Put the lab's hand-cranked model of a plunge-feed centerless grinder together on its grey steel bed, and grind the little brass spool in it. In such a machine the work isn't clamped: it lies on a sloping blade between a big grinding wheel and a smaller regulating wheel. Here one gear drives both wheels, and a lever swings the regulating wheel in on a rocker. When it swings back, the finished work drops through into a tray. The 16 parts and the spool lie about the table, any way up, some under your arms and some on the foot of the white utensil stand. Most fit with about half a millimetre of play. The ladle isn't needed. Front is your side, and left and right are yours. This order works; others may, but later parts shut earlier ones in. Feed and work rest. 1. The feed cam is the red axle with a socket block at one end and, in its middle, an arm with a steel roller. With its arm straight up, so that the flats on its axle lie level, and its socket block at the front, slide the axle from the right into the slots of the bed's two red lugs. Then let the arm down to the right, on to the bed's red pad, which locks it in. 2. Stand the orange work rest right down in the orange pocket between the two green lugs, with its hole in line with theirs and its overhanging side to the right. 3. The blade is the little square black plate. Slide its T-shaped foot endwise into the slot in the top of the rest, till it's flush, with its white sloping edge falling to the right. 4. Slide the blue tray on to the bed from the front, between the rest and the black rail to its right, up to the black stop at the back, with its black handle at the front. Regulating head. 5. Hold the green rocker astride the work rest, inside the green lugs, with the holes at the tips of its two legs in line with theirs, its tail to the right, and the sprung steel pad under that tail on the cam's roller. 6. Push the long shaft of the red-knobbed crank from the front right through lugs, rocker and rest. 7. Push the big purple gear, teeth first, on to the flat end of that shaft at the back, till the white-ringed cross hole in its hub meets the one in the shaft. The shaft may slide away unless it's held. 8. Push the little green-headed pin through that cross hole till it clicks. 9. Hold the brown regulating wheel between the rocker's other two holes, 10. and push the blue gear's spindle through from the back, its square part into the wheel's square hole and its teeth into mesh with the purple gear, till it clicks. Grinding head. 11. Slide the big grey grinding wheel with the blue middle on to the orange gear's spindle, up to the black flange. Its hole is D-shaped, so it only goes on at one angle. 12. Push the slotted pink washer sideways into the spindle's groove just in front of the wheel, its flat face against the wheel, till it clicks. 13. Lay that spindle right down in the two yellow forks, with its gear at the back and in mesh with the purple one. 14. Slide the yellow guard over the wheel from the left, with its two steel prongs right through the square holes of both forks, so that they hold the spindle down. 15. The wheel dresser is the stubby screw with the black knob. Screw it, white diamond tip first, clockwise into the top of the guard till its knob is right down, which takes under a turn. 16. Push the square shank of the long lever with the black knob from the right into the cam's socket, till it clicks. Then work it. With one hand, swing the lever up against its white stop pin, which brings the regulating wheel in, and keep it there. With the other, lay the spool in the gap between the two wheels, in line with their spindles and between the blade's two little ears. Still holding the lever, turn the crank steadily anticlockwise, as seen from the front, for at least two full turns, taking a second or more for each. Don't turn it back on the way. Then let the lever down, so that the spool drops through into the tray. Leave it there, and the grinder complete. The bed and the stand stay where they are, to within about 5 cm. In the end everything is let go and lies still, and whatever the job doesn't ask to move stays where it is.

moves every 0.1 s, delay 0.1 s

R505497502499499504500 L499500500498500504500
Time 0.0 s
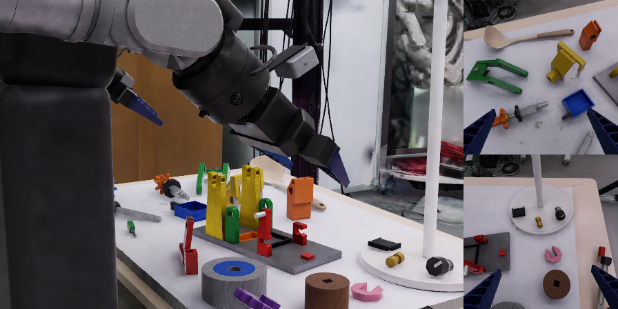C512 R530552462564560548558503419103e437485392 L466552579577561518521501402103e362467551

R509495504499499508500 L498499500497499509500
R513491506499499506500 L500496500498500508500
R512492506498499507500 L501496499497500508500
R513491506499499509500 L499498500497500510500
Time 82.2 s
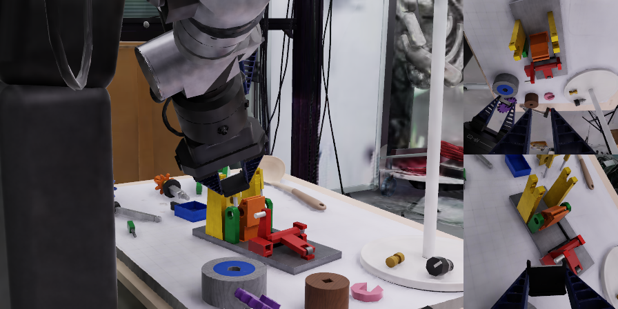C512 R501564490509570571592467520039e501487381 L504534530517594471589498546023e437474590

R493510499495498501490 L497502502501505498500
R494511499495498501490 L498502503501505498500
R493512499494498501490 L497502504501505497500
R492513499494498502490 L496502503501505497500
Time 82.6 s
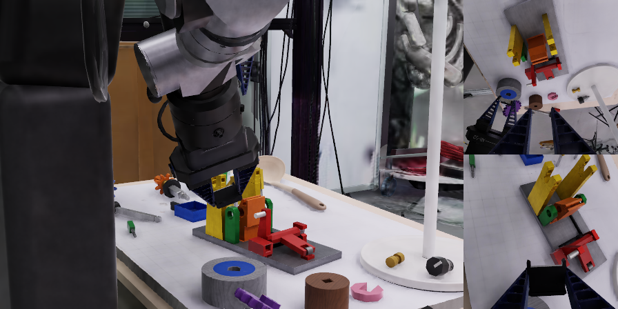C512 R499568489507574567592470524039e502489384 L503535532518594471591495540023e435473591

R492512500494498502490 L497502503501506497500
R493513499494498501490 L497502504501506496500
R493511500495498501490 L497502503501505497500
R493511500495498501490 L497502503502505498500
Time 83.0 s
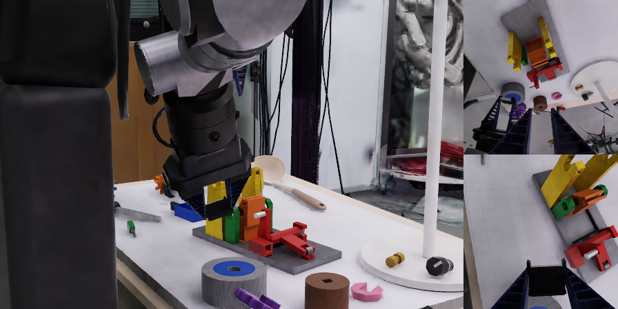C512 R495573489503580560592474529039e504492388 L501536533520593471594490532023e432472592

R492511502494498501490 L498502503502505497500
R491512503493498501490 L497503504501506497500
R491512503494498501490 L496503503501506497500
R491512503494498502490 L496503504501505497500
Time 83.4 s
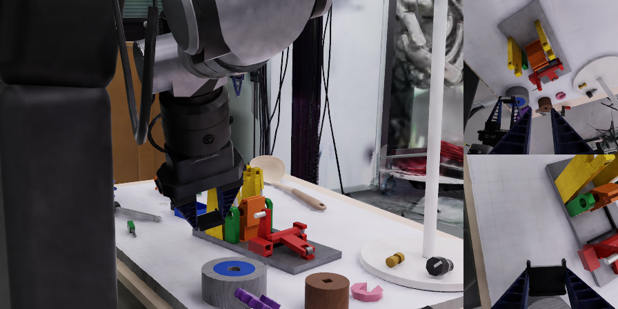C512 R491578489500585552592479534039e505496394 L500536535522593471596484523023e429471592

R493510502495498501490 L497502503501505497500
R494507506495498501490 L497502503502505497500
R492508508494498502490 L498502503502505497500
R493507512494497501490 L497502504502506497500
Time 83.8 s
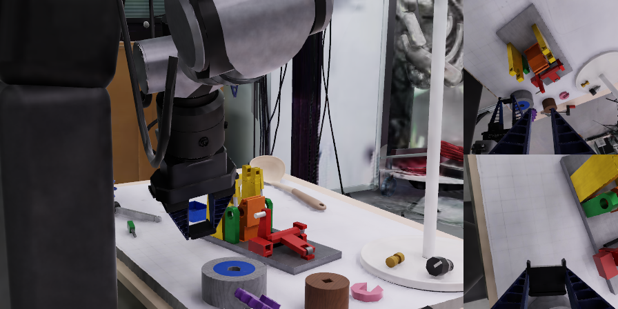C512 R488582491496589545591484538039e506500401 L499537536524593472597480515023e427470593

R493508510494497501490 L496503504502506497500
R493507510494498501490 L496503504501506497500
R495506507495499501490 L497502502501504498500
R495506509495498501490 L497502503501504498500
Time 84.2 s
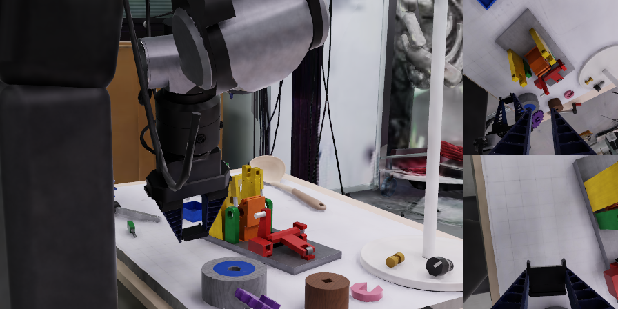C512 R485584494494592538590489542039e506504410 L498538537525593472597476507023e424469594

R495507510494497501490 L497502503502506497500
R494506513494497502490 L496503504502506497500
R494507511494498502490 L497502503502506497500
R496506512494498501490e495507526 L497503504502505497500
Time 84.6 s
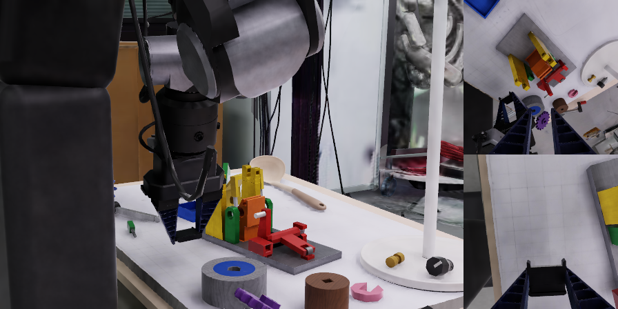C512 R482587499490595529589495546039e506507420 L497538539527592473596471497023e422467594

R497505509495498501490 L497502503501504498500
R498509506497499501490 L496503503501505498500
R500514502 L496503504502507496500
R500515501498500500490 L495503505503507496500
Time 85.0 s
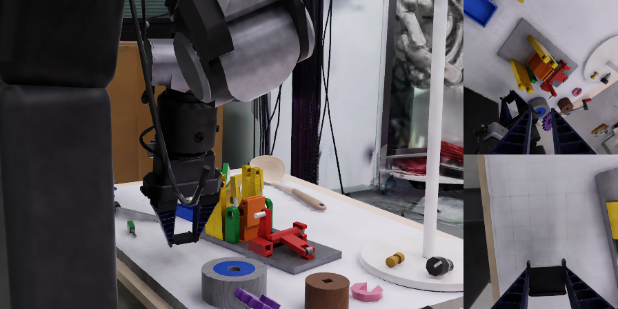C512 R481590501488596525588498548039e505508426 L496539540528592473594468490023e420466594

R499515500 L495503504503507497500
R499512501 L497502503502506497500
R499506500 L494504506503509495500
R499502500 L492505509505514493500e485495500
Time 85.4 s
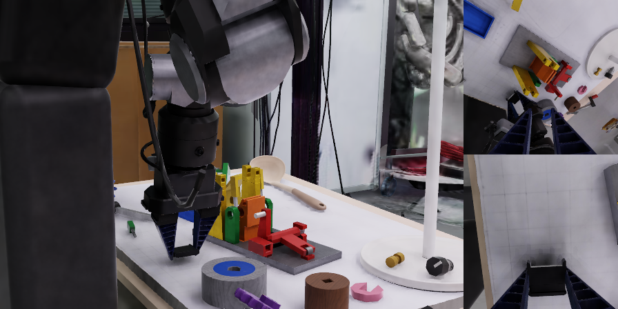C512 R481595502489597523588499547039e504509428 L494540543531591474590462476023e416464595

L493504506503509496500e490499499
L495503506503508496500
L493504508506513493500
L494504506504509495500
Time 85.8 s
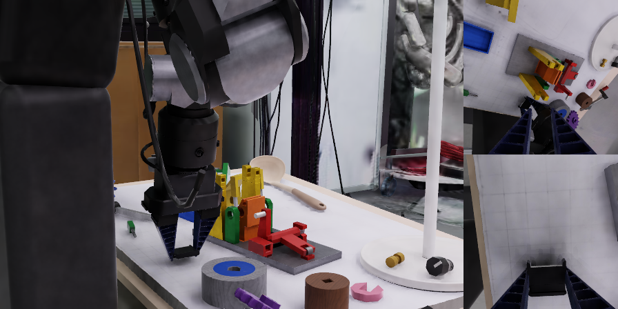C512 R481595502489597523588499547039e504509428 L492541546534590474582458461023e412462595

L493505505504509496500
L492505508506513494500
L493504506504509496500
L493504506504509496500
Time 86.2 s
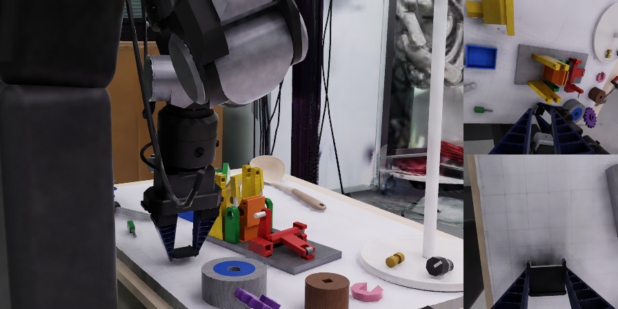C512 R481595502488597523588499548039e504509428 L489542549537590476571456445023e408457595

L492505508506513494500
L493505506504508496500
L493505505504508496500
L492505507506512494500
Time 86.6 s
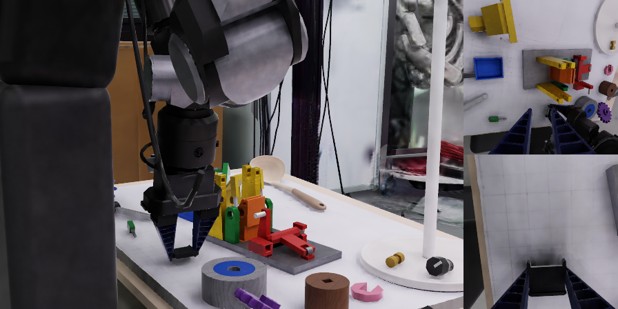C512 R481595502488597523588499548039e503509428 L487543551540589476560455433023e406454594

L492504506504509496500
L493504505504508497500
L494504506505509496500
L493505506505509496500
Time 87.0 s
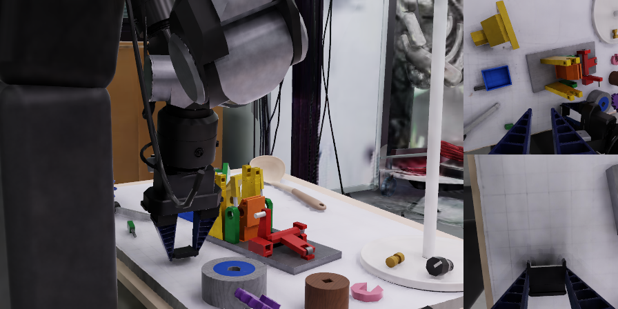C512 R481595502488597523588499548039e504509428 L485545554543587477546457422023e403451594

L495503504503505498500
Re505498502 L495503503503505498500
Re505498503 L495503504504507496500
R502499500 L494504504503507497500
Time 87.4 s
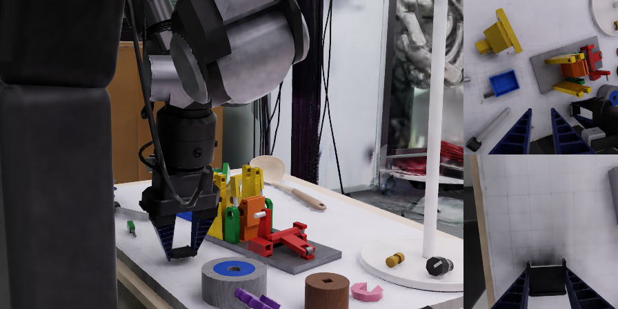C512 R480595502488597523588499548039e504509428 L483545556545587478536460416023e402448594

L494504504503506498500
L496503504503504498500
L496503503503504498500
L496502502502505498500
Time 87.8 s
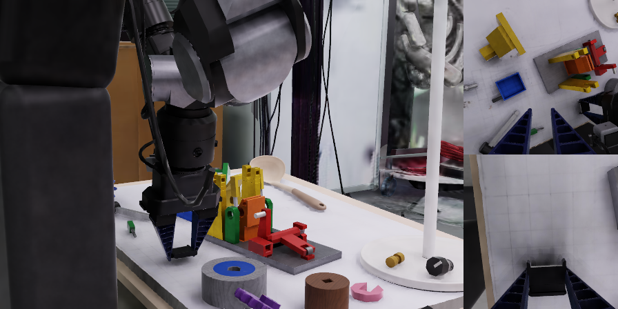C512 R481595502488597523588499548039e505509428 L482546558546586478527463411023e401446594

L495502503502505498500
L496503504503504498500
L496504504503504498500
L496503503503505498500
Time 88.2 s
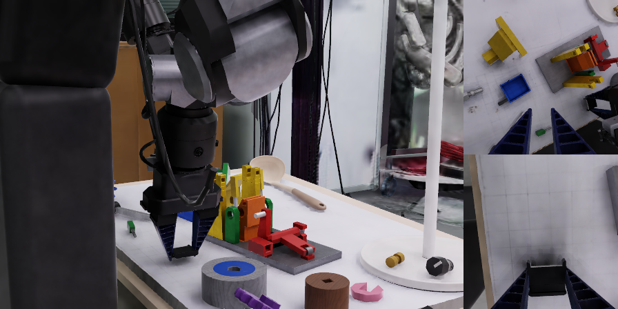C512 R481595502488597523588499548039e505509428 L481547559548585478520466408023e400445593

L496503503502503499500
L496502503502503499500
L496502503503504498500
L496503504503505498500
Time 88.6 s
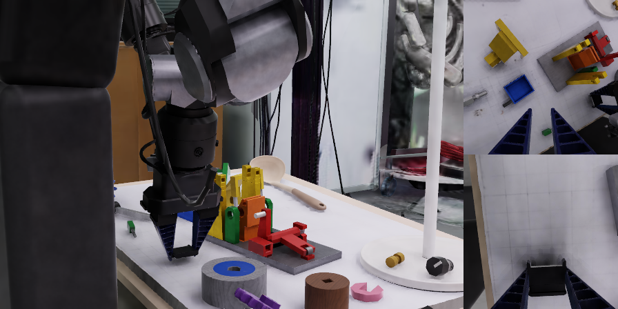C512 R481595502488597523588499548040e505509428 L479547560549585479513470406023e400444593

L495503503503505498500
L497502503502502499500
L498502500
hold
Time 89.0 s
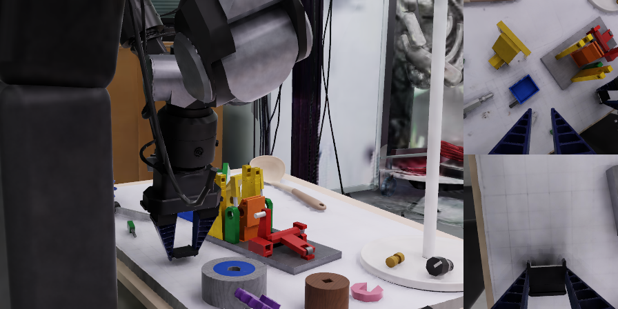C512 R481595502488597523588499548040e505509429 L478548561550584480508472404023e399443593

hold
hold
R500502500
R500503500499500500490
R500502500
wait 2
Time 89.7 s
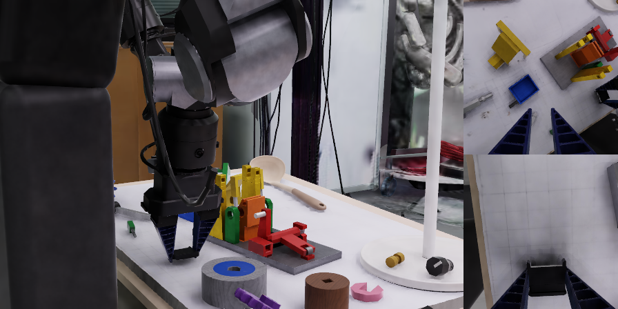C512 R481595502489597522588499547040e505509429 L478548561550584479508472404023e399443593

hold
R499500501500499500517
R499500500500499500517
R499500500500500500515
hold
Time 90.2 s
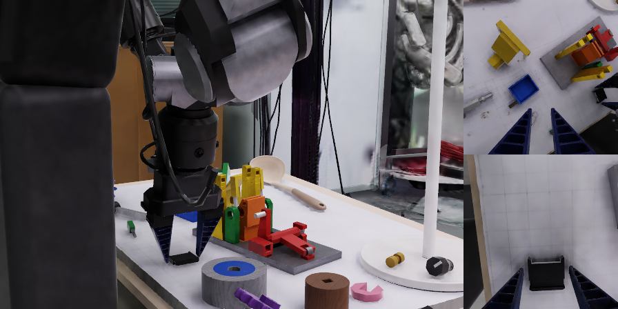C512 R481595502488597522588499548055e505509429 L478548561550584479508472404023e399443593

hold
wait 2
R500491498
R502481495
R504477495
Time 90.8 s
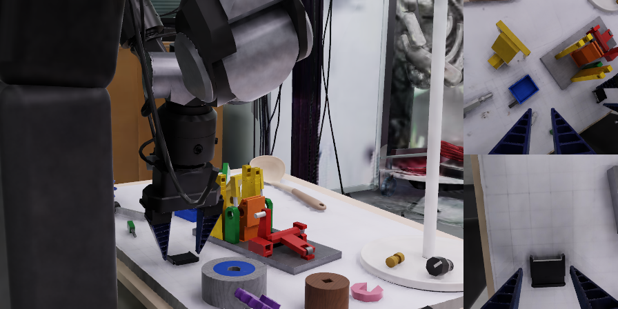C512 R481592501488597522588500548055e506508428 L478548561550584479508472404023e399443593

R504477496
R503486498
R502495500
hold
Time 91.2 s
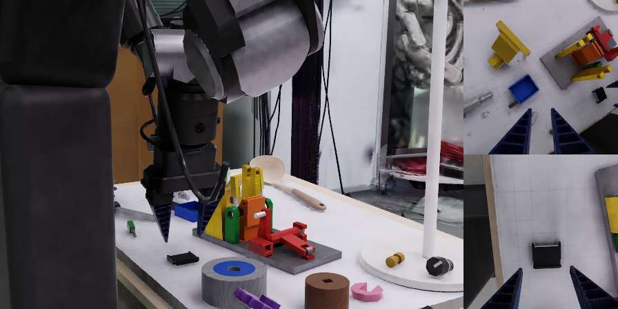C512 R482586500488597522588500548055e508507426 L478548561550584479508472404023e400443593

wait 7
R502496498 L504498496496501499500
R503493495 L508497491492502499500
R503492495 L512495492491501498500
R501495497 L509497496495500498500
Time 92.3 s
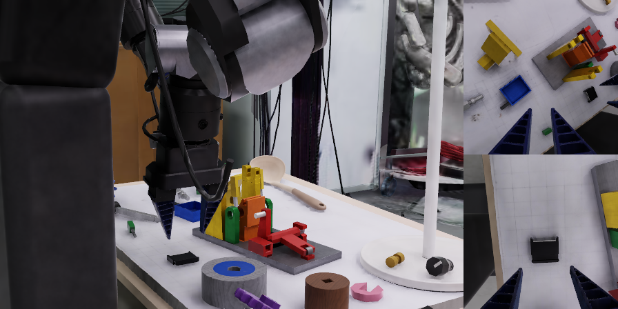C512 R483584498489597522588500548055e508507425 L480548558550582472506464407023e401443593

R500502501 L508497496496500499500
R499508502 L510496491493501499500
R498511503 L512495491491502498500
R497511502500500501500 L511496491491501498500
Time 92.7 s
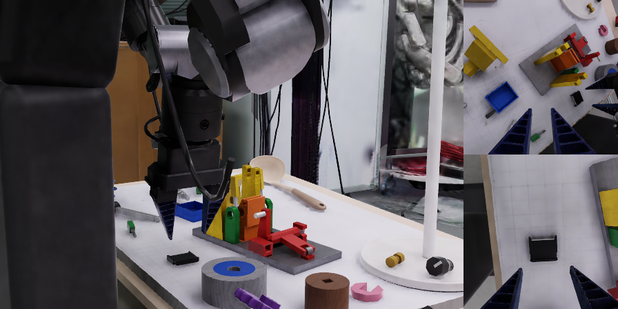C512 R483585499489597522588499548055e509506425 L483546555551578463505455411023e402445594

R497507501 L508497497495500499500
R498503500 L507498495495501500500
R497501500 L510496492493501499500
R498500500 L512495491491501498500
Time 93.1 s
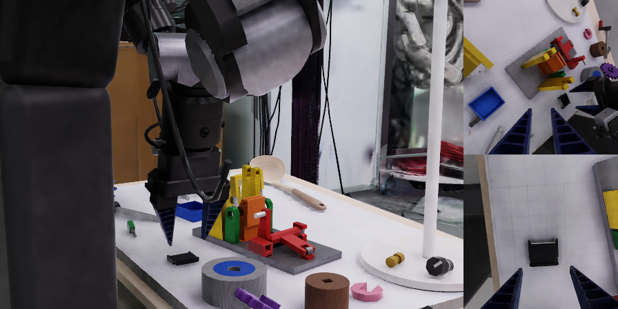C512 R483587499488597522588500547055e508507425 L486545552551573455503447416023e403450594

R498500500 L511496491491501499500
R498500500 L507498496495500500500
R498501500 L508497496495501499500
L510495492492502499500
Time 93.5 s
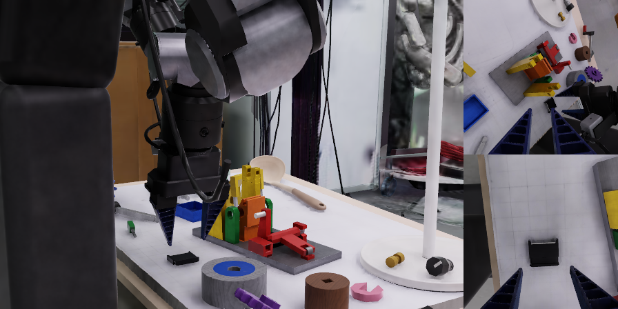C512 R483587499488597522588500547055e508507425 L490544548551568447501438422023e403456593

L512496491491501499500
L512496492492501499500
L508496496495501499500
L509496496495501499500
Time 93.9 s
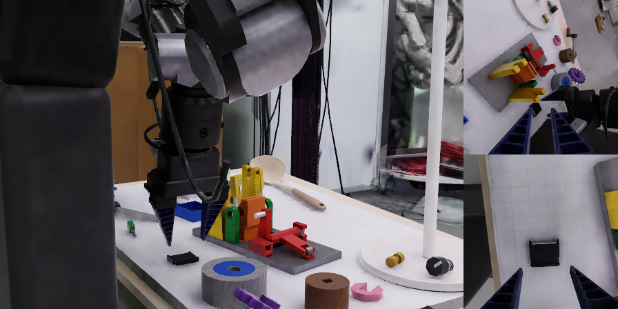C512 R483588499488597522588500547055e508507425 L493543544550560437498428430023e406464592

L511495492493502499500
L512494491492502499500
L511495494493501499500
L509496496494501499500
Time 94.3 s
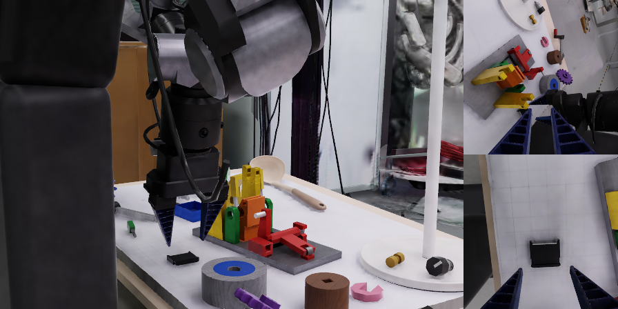C512 R483588499488597522588500547055e508507425 L497542540548553430496421438023e408470591

L509496496495501500500
L509496495495501500500
L508496494495501499500
L506497495495501499500
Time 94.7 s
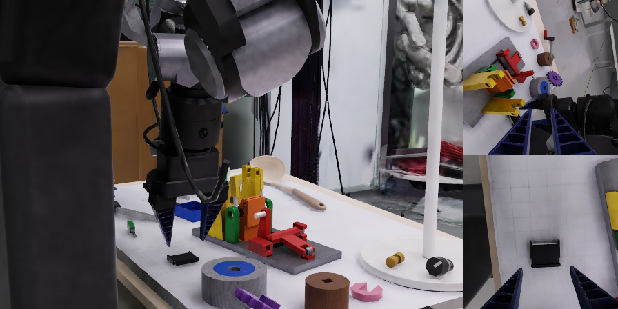C512 R483588499488597522588500548055e508507425 L499541538547548426495417444023e411474590

L506497496496501500500
L507497497497501500500
L506497497497501499500
L505498497497501499500
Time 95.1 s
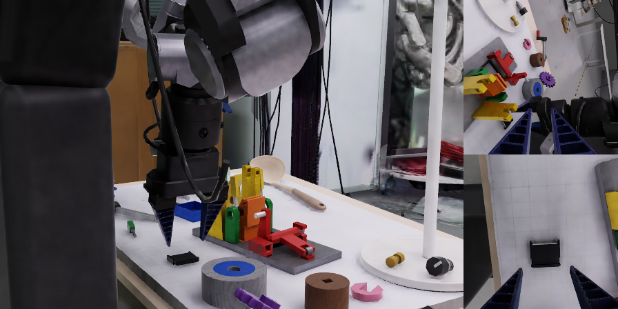C512 R483588499488597522588500548055e508507425 L501540536546543422494414449023e414477589

L505498498497501500500
L505497498497501500500
L504497497
L504498497497501499500
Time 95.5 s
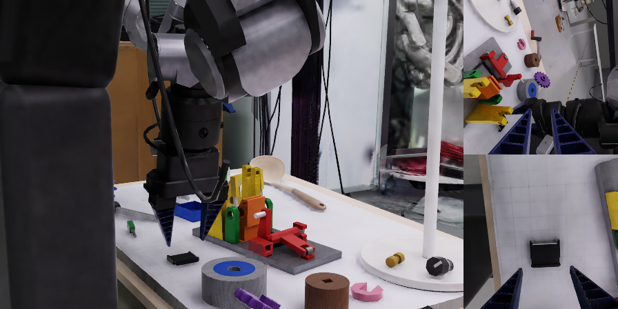C512 R483588499488597522588500548055e508507425 L502539535545540420494412453023e416479588

L505497497497501499500
L505498498497500500500
L505497497
L505497497497501500500
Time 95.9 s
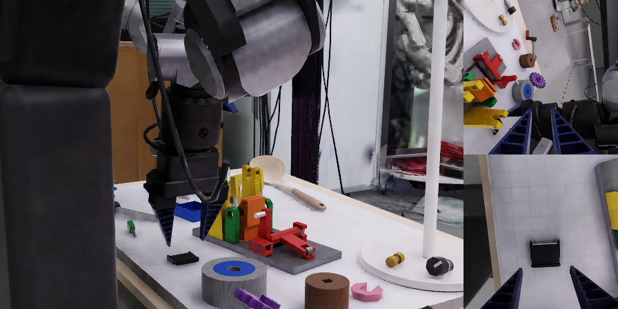C512 R483588499488597522588500548055e508507425 L504539534544536418493410457023e418482587

L505497497497501500500
L504498498
L502499499
L501499500
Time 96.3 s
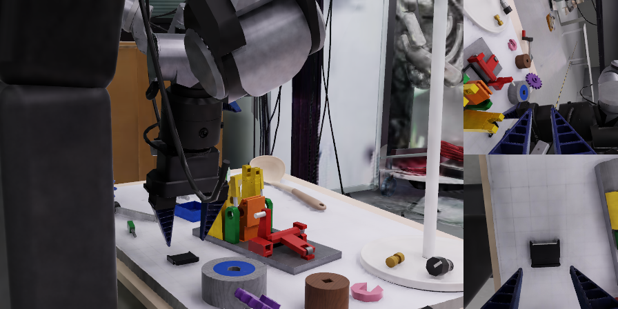C512 R483588499488597522588500548055e508507425 L505538533543534417493409459023e419483587

hold
L501499500
L501499500
L501499500
L501499500
L501499500
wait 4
R499506502502499500500
R498510504
R498510501501499500500
R499508502
R500508501
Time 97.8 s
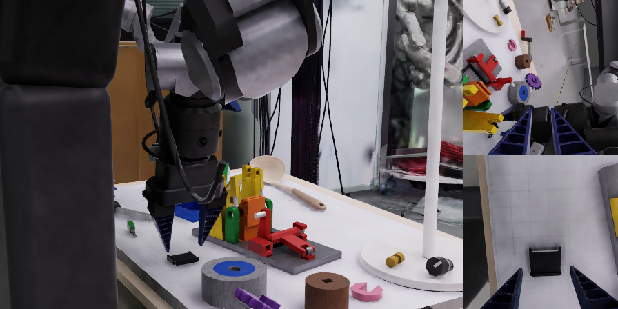C512 R482591500487596525587499549055e507507425 L505538533543534417493409459023e419483587

R500507501
R499506501
R499504500
R500504500
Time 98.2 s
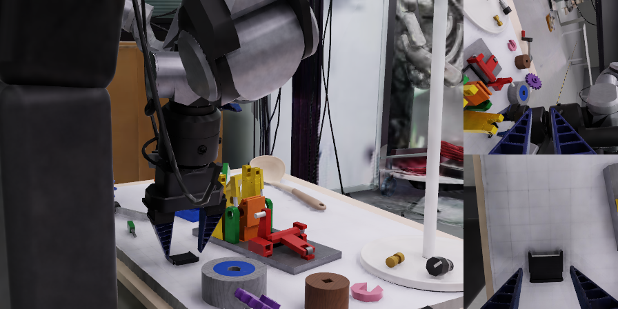C512 R481594501487596525587499549055e506508426 L505538533543534417493409459023e419483587

R500505501
R499504501
R499502500
hold
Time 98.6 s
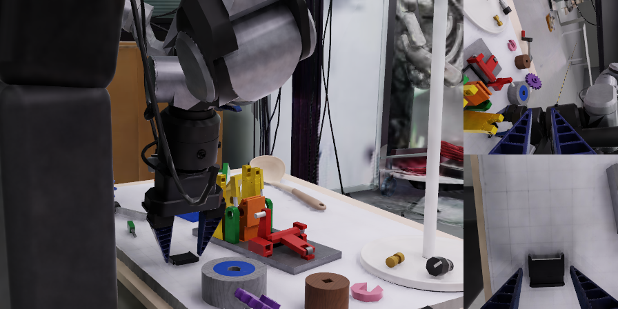C512 R481595501487596525587499549055e505508427 L505538533543534417493409459023e419483587

hold
hold
R501500500500501500460
R501500500500501500460
R500500500500500500460
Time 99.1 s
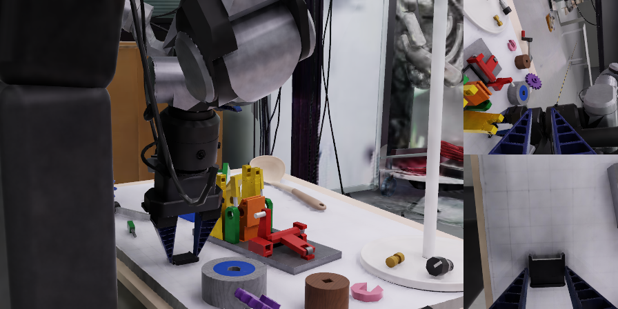C512 R481595501487596525587499549041e505508427 L505538533543534417493409459023e419483587

R500500500500500500461
R501500500500500500461
R501500500500500500461
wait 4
R500494500
R500488500500501500490
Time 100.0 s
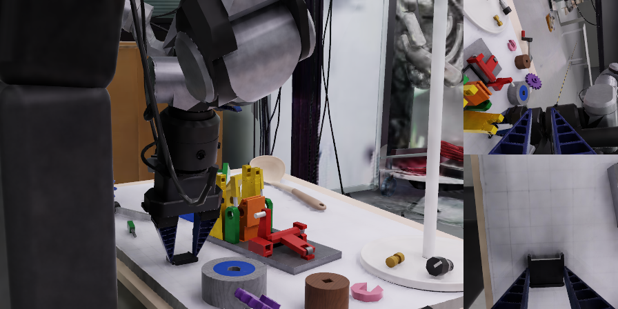C512 R481595501487596524587499549039e506508426 L505538533543534417493409459023e419483587

R500484502
R501484502
R501484502501501500490
R501490501
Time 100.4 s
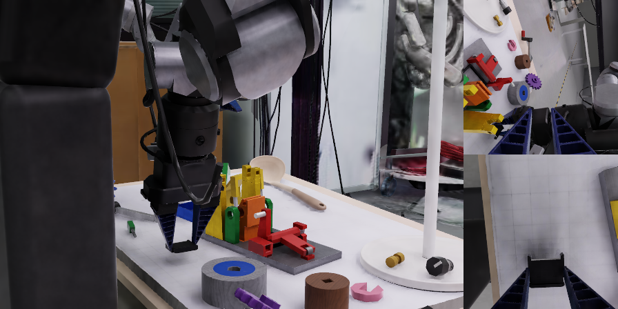C512 R481589501487596525588499548039e507508426 L505538533543534417493409459023e419483587

R503490502502503500490
R506488503503504500490
R506486504503504500490
R506487503503505499490
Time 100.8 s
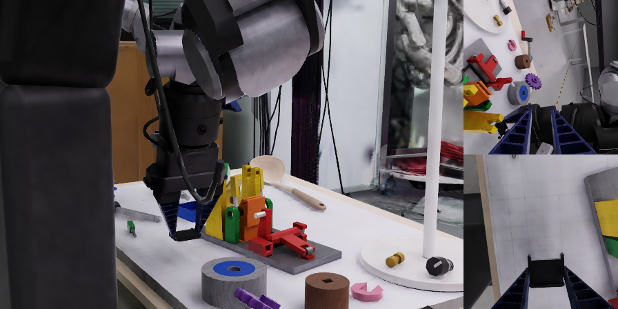C512 R483585502488595528590498544039e507507424 L505538533543534417493409459023e419483587

R507487504503505499490
R506487503503504500490
R506487503503504500490
R506488503502504500490
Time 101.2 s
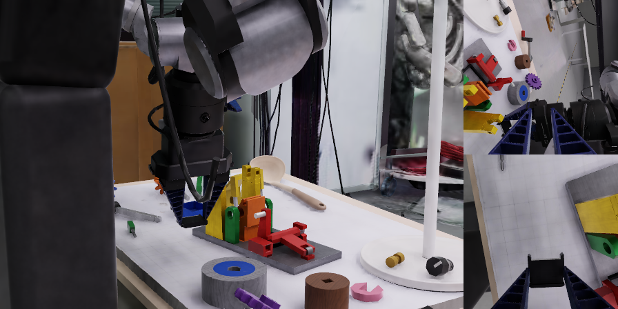C512 R485580503491594532592496539039e508506422 L505538533543534417493409459023e419483587

R507488504503504500490
R508488504503505500490
R508488504503505500490
R508487504503504500490
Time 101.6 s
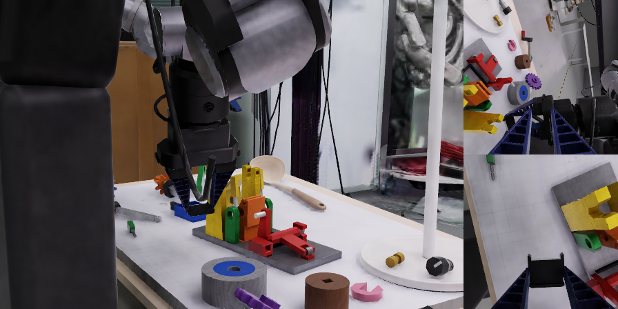C512 R488575505493593536594494533039e509506420 L505538533543534417493409459023e419483587

R509487503503504500490
R508488504503504500490
R507489504503504500490
R508488504503505500490
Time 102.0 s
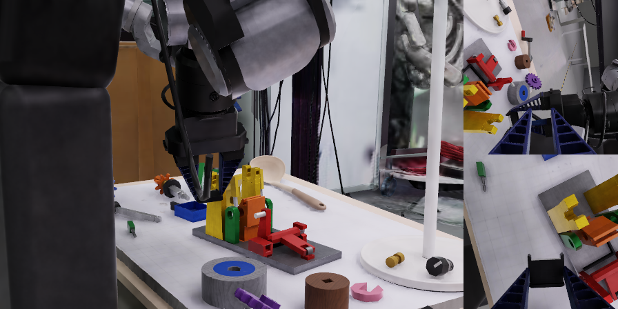C512 R492570506495591540596493527039e509505419 L505538533543534417493409459023e419483587

R509488503503505500490
R509488504503504500490
R508488504503504500490
R508487504503504500490e496501496
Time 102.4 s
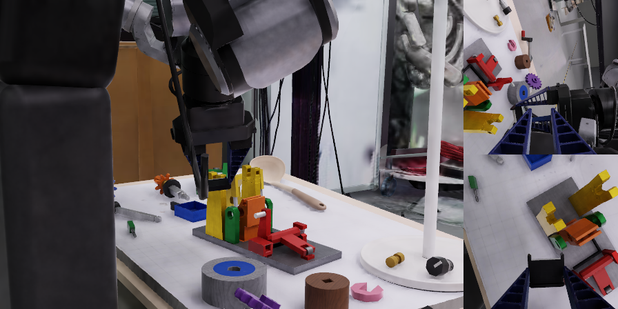C512 R496565508498589545598492520039e509505417 L505538533543534417493409459023e419483587

R508488503503504500490e495501496
R507488504503504501490 L502499497
R508488504503504501490 L504498494
R509488504503505500490 L504498492
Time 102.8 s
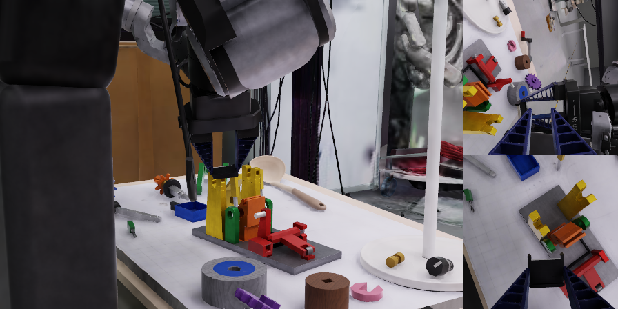C512 R499561510500588548599492515039e509505416 L506538532544534417493409459023e420483587

R508488504503505500490 L504498492
R508487504504504501490 L504498492
R509487504504504501490 L504498492499501499500
R508489503503504500490 L503498492
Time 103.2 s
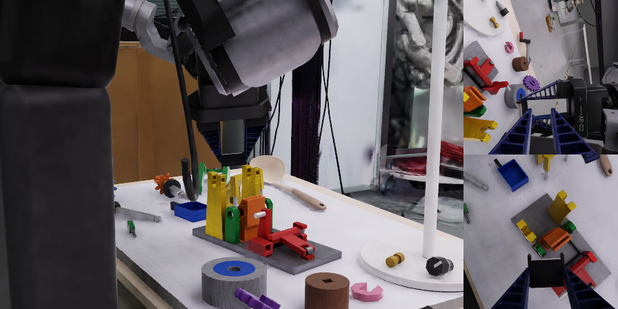C512 R502556511502586552599492509039e509504415 L507537529544534417493409459023e421483587

R507489504503504500490 L503501493
R508488504503504501490 L503502493
R509488504503504501490 L503502493
R509489503503504500490 L503502494
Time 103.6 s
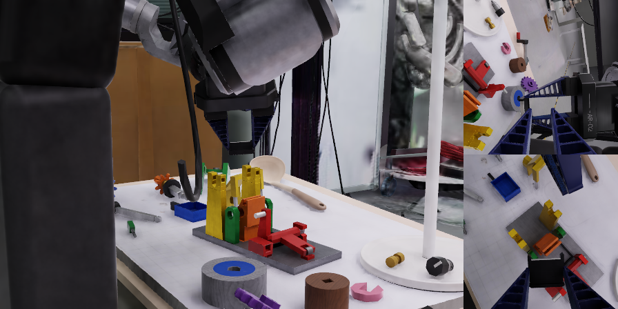C512 R506552513504583555600493503039e510504415 L509537526543533416492409460023e422485586

R507489503503503500490 L503502494
R506490502503503501490 L502502495
R506492502502503501490 L502502495
R506493502502503500490 L502502495
